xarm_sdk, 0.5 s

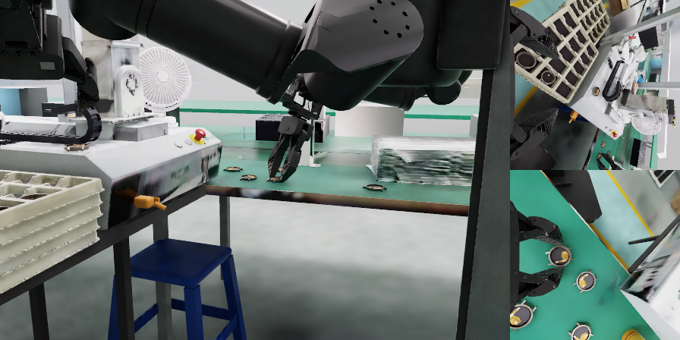R 376 -100 11, 14 38 -91, 94 -35 0, 43. L 280 549 227, 71 -40 -58, -50 -86 -2, 92. Camera -342 827 277, 64 -74 -21, -76 -65 0
right.set_servo_cartesian([376.1, -100.1, 11.0, 179.8, -23.8, 69.8])
right.set_gripper_position(400)
left.set_servo_cartesian([279.6, 548.9, 227.0, -178.0, -54.7, -31.9])
left.set_gripper_position(850)

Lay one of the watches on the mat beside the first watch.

right.set_servo_cartesian([376.7, -100.1, 46.6, 179.7, -23.8, 70.0])
right.set_gripper_position(291)
